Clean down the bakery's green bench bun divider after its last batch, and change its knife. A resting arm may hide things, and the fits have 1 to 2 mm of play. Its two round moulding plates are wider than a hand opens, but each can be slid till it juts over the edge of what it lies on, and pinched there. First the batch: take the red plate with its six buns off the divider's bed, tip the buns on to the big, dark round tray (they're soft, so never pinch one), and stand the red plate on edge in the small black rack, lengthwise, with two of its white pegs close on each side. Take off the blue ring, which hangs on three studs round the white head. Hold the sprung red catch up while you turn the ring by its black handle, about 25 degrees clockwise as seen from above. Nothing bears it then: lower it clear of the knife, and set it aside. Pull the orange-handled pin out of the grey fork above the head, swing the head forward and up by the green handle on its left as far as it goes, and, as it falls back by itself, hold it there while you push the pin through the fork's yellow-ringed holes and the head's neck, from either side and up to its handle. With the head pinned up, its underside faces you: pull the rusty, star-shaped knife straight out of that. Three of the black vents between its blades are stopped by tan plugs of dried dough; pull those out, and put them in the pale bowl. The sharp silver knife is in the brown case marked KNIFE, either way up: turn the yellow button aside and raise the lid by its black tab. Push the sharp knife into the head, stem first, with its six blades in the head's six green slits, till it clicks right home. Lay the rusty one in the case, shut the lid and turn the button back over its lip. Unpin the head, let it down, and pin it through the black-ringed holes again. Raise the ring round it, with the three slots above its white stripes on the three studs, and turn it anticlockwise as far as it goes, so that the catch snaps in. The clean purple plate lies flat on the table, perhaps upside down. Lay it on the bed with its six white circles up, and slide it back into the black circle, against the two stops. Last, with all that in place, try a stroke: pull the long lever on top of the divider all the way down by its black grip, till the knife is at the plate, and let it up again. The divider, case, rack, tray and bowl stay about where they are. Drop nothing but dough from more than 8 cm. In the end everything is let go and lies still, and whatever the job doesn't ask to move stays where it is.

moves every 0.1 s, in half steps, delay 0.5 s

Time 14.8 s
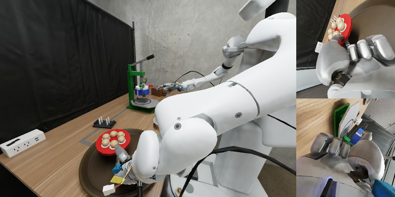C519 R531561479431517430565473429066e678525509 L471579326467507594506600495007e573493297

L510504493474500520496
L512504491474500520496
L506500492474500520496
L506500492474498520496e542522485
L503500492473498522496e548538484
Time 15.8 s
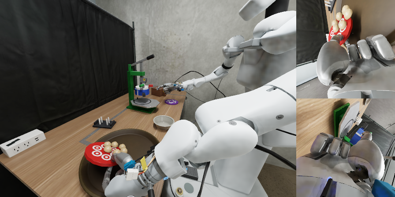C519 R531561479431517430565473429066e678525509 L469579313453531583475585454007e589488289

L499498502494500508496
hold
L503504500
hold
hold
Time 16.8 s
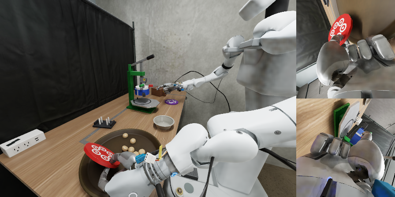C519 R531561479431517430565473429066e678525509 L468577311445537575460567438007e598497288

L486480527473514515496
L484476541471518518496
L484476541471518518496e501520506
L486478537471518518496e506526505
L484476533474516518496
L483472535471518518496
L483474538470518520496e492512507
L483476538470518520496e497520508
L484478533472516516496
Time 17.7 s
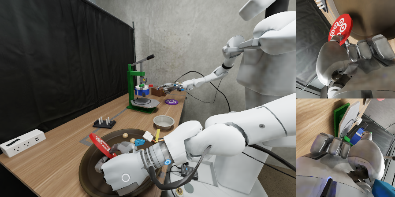C519 R531561479431517430565473429066e678525509 L465572318449547572443544431007e596498289

L483476532471516518496
L482474534470516520496e490512507
L482476534471516518496e494516508
L482476529471516518496
L481474531471516518496
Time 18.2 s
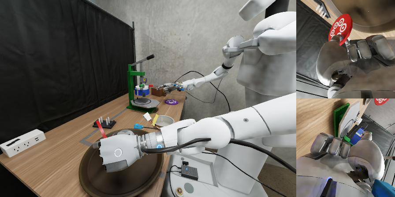C519 R531561479431517430565473429066e678525509 L462566327451557566427514433007e595501290

L481476531471516518496
L481476531468518518496e488512509
L482476529468518518496e491516508
L480474525473514519496
L479474527471514521496
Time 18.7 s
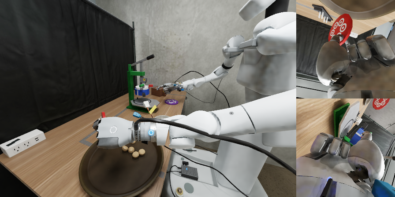C519 R531561479431517430565473429066e678525509 L458560336450566557418484446007e592503292

L481480531470516520496
L481480531470516520496
L481482531470516520496e483512512
L484484531470516520496e485516513
L482484529473514519496
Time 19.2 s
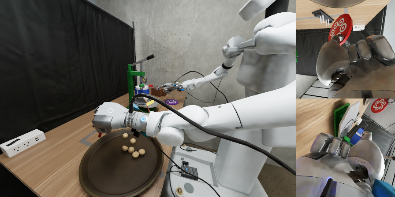C519 R531561479431517430565473429066e678525509 L454554345447571546416457468007e588504294

L482484529473516519496
L484490531473516519496
L484492528471516521496
L484494531471516521496
L484494531471514521496e478512519
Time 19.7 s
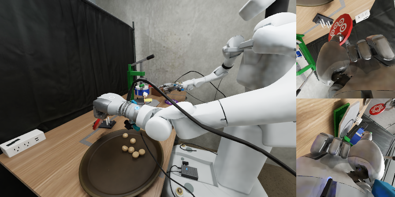C519 R531561479431517430565473429066e678525509 L450550354439572533423436498007e582506297

L486496532471514521496e480512520
L486496532474514520496
L484496531473516522496
L486502532473516522496
L486504532471514521496
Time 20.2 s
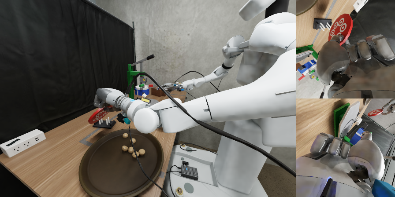C519 R531561479431517430565473429066e678525509 L448549363431568524438427529007e576506300

L486506532471514521496
L487502530474514520496
L489502524479512517496
L491502518485510513496
L491500508491504508496
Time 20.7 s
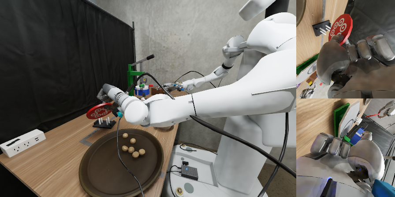C519 R531561479431517430565473429066e678525509 L446550371422560519456427553007e571508304

L492500507494502508496
L494502508491504508496
L494504511488506509496
L493500510490506510496
L493500512490506510496
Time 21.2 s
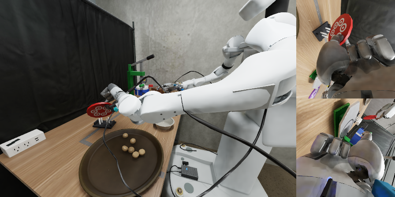C519 R531561479431517430565473429066e678525509 L444552378416552517474435571007e567508308

L495500506494502505496
L496498502
L497496498
L497496498
L497496498
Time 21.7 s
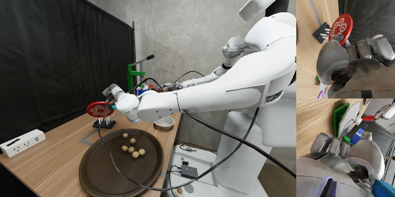C519 R531561479431517430565473429066e678525509 L443553380414547517482440578007e565508310

L497496498
L495496496
L497498498
hold
hold
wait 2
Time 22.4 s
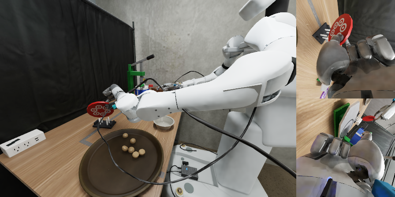C519 R531561479431517430565473429066e678525509 L443553381413547517483441579007e564508311

hold
L497506513487506510496
L495510526475514519496
L493510538473518522496
L491508538473516522496
L491510538473516522496
L491510538471516521496
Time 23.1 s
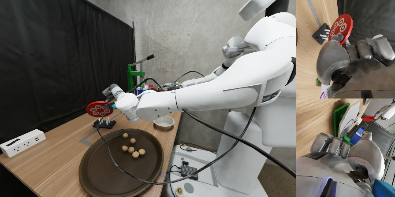C519 R531561479431517430565473429066e678525509 L442553381412546516485442580007e563508311

L492508534475514519496
L492504530479512517496
L494504524483510512496
L496502515492506507496
L496500512492506507496
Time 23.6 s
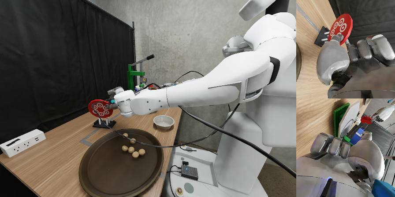C519 R531561479431517430565473429066e678525509 L441557389407533519507464593007e559508316

L496504512490506507496
L496502515488506509496
L495502516490506510496
L496504515490506510496
L499502512494504505496e491488505
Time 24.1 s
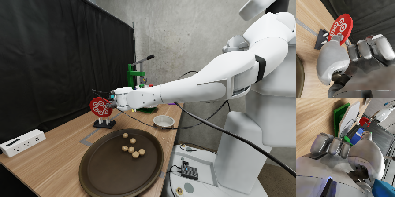C519 R531561479431517430565473429066e678525509 L440559395406525523518480596007e555507320

L499500504e492488501
hold
hold
L498498496
L497498498
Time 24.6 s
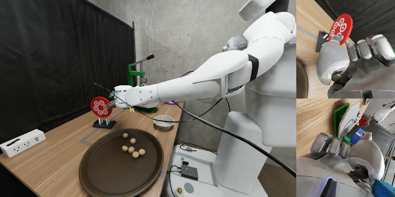C519 R531561479431517430565473429066e678525509 L439560399406520526525490596007e554506322

hold
hold
hold
hold
L502504501
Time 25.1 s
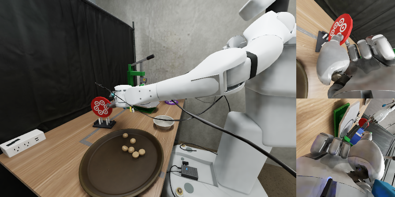C519 R531561479431517430565473429066e678525509 L439560398406520526525491596007e553505322

L505510504500502500496
L506516502
L504520501
L503516500
L503516502
L503516502
L503516502
L504516501
L504518501
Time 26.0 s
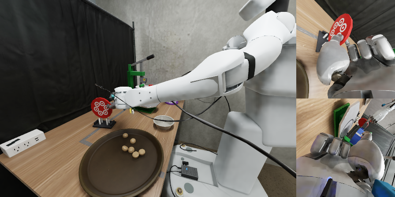C519 R531561479431517430565473429066e678525509 L439562398406520527525491596007e553506323

L504516501
L504516501
L502516501
L503516502e495496506
L503516502e494496505
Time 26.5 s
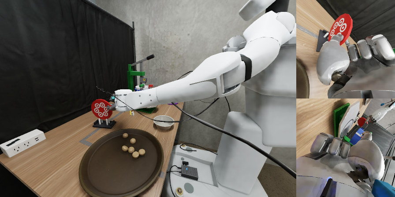C519 R531561479431517430565473429066e678525509 L439564398406520527525491596007e552507325

L503516500
L501514498
L502514501
L502514501
L502512501
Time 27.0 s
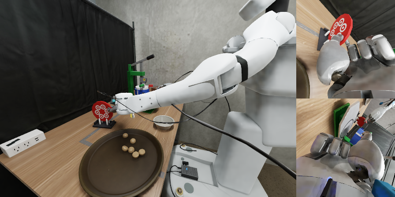C519 R531561479431517430565473429066e678525509 L439568399406520527525491596007e552508327

L502514501
L503516502
L504514501
L504514501
L503518500
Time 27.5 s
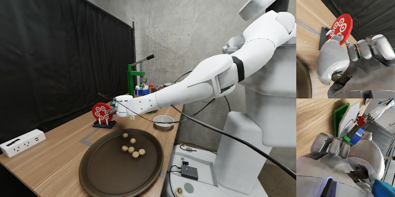C519 R531561479431517430565473429066e678525509 L439570398406520527525491596007e551509328

L503516502
L504516501
L500500500500500500496
hold
hold
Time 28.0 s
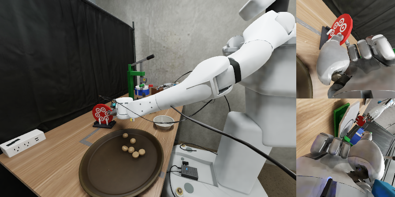C519 R531561479431517430565473429066e678525509 L439572398406519527526491596007e551510330

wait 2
R495486504505502514500 L500502500500500500523
R488472509508502529500 L500502500500500500523
R483470509509502535500 L500502500500500500516
R481472511509502535500
R468478496506502528491 L526492495
R456486481504502518491 L550482488
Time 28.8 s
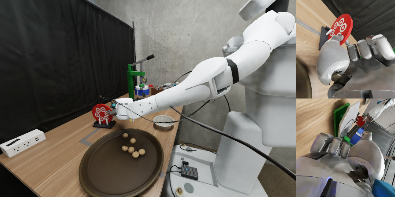C519 R531560479430516430566475429066e677525508 L438572399406519527526491596008e551510331

R459490471501500508478 L566478483506498492500
R467494474500500503482 L571476489513494487500
R471498478502500501474 L560478498519490482500
R474498478500500500482 L546486503523486477500
R474498478500500500476 L534488506524484478500
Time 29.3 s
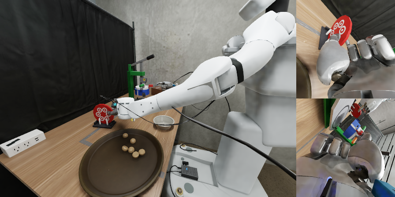C519 R525553478427501432568499427058e671534501 L442570397405518526525491596024e554509325

R473498476500500500483 L531488506524484478500
R481498485 L528490506526484477506
R494498495 L526490505526484477506
L526490505526484477506
L526488505526484477500
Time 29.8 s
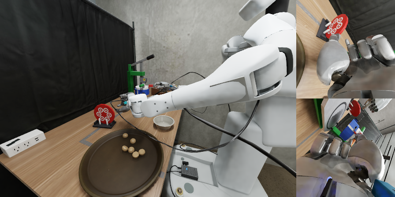C519 R518552473427501432568500427010e665538498 L453565396406528520513473595024e562505311

L526486505524484478500
L526486505524484478500
L526486505524484478505
L526486505526484477505
L525486507526484477500
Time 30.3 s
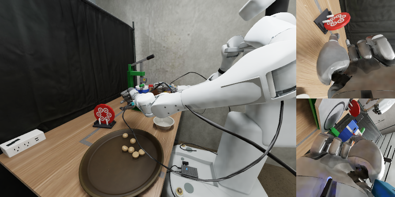C519 R516552470427500431569499427000e663539497 L459561397411543514490450586031e566504306

L525488507524484478500
L527486508524484478500
L527486511526484477500
L527486514527484478500
L527486514527484478500e522516494
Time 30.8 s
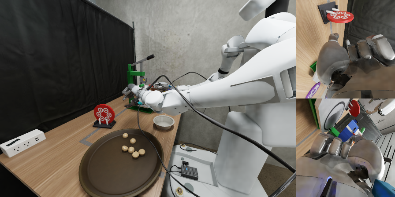C519 R516552470427500432568499427000e663539497 L465557398420558513466437570035e571502302

L528488516526484477500e524520496
L528486519526484477500
L530484523526484477500
L530486526526484477500
L530486530527484475500
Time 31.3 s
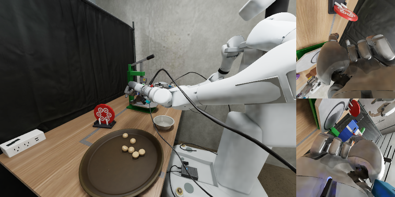C519 R516552470427500432568500427000e663539497 L470554401430570516443433547035e574502300

L531488532527486475500
L532486534527486475500e518546516
L532486537527484475500e517552523
L531486542527484475500
L531488544527486475500
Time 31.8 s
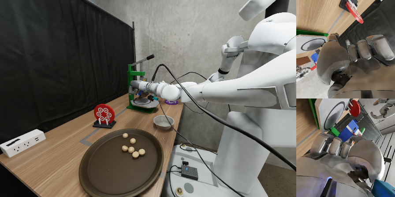C519 R516552470427500432568500427000e663539497 L477551405444579523424439522035e577507300

L532486547527486475500
L533488548526486472500
L534488551526486472500
L534486551527486475500
L535488552528486474500
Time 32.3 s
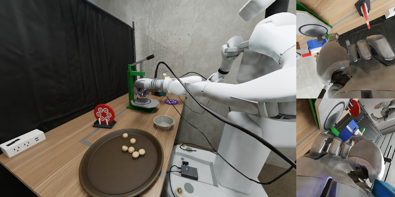C519 R516552470427500432568500427000e663539497 L484548413458584535410456499035e580517305

L535490550525486474500
L520492533517492485500
L508504529510498493500e513528538
L500516523504498495500e518526536
L502526524503498492500
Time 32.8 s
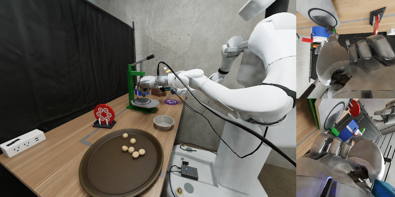C519 R516552470427500432568500427000e663539497 L492546424472583549404480479035e581529317

L501522521504498495500
L501518516
L502514514502498497500
L502514514
L500512513
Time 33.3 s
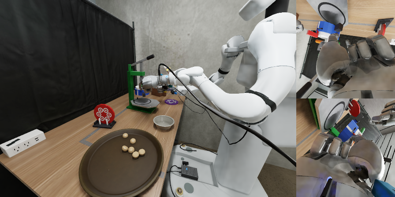C519 R516552470427500432568500427000e663539497 L495546431477580556404492472035e583537328

L499512512501498498500e519516522
L500508510e521516521
L504510508
L500506500
hold
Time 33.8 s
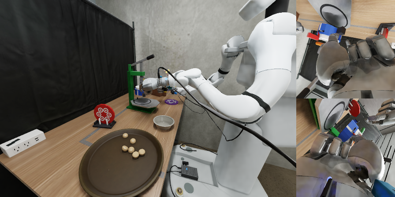C519 R516552470427500432568500427000e663539497 L495550435478579557405495470035e585540332

hold
hold
hold
hold
hold
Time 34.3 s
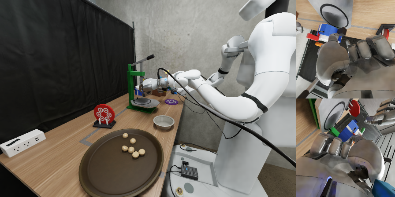C519 R516552470427500432568500427000e662539496 L495551436478579558405496470035e586541335

hold
R487502487 L497514513
R474502475 L492528524
R469500468 L492536530501502498500
R472498471 L493532525
R480500480 L493522515
R484496485 L495514509
R484492488 L498508509e510506513
R489492489 L498502506e511506511
R495486494 L500502503501500498464
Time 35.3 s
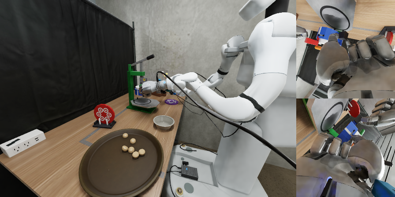C519 R511552465427501432568500427000e659541494 L493557441479579558405497470035e588543339

R498486496 L500502497500500500464
R500486497 L500502500500500500485
R500486500 L502502501500500500485
R500484500 L502502501500500500485
R500486500
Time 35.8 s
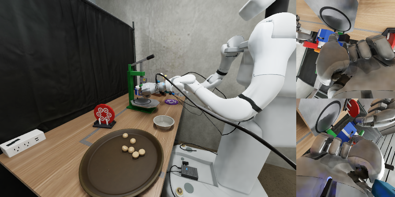C519 R508551463427501432568500427000e656542493 L493559443479579558405497470026e589544341

R500492500
R500496500
R500496500
R500496500
R500496500
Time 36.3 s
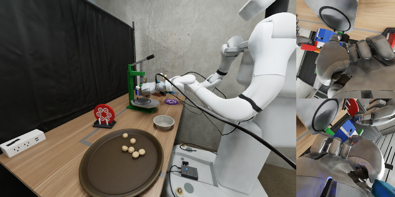C519 R508548463427501432568500427000e657542493 L492559442479578558405497470018e589544341

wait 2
L496500499500508500490
L490500497500516500490
L486500495498516499490
L482498494500514500490
L482498494499516502490
L482498494499514502490
L480498493499516502490
L479498494500518500490
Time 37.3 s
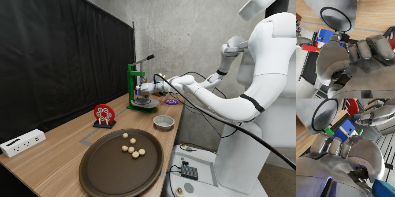C519 R508548463427501432568499427000e657542493 L492559443483578560403497477018e588543338

L480498493499514502490
R502500501 L479498494499514502490
R505500504 L478498496499516502490
R505502504 L479498494499514502490
R506504505 L479498494499514502490
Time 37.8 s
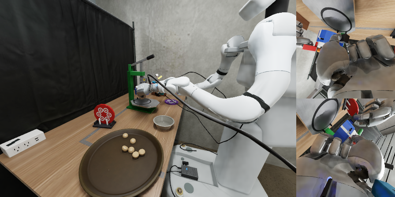C519 R508548463427501432568499427000e657542494 L489559443492578562400497491017e584540332

R508506506 L478498496499516502490
R508508509 L480498497499514502490
R510510510 L482498497499508502490
R510512513 L485498496500504500490
R507514510 L488498496500502500490
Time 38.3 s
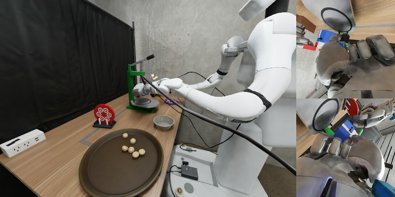C519 R509548463427501431569500427000e657541494 L486559443502578562400497507017e579536329

R509516512 L492498497
R510516513 L496500495499496502490
R509516512 L496500495
R509518512 L496506495
R510520513 L495512496
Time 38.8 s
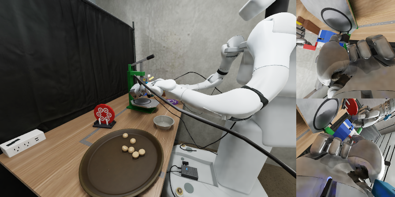C519 R511548465427499431569500427000e659541495 L484560443507578562401497515017e576533328

R509520512 L495514496
R505520509 L495518496
R502518504 L495518496
R502518504 L495516496
R500518503 L498512496
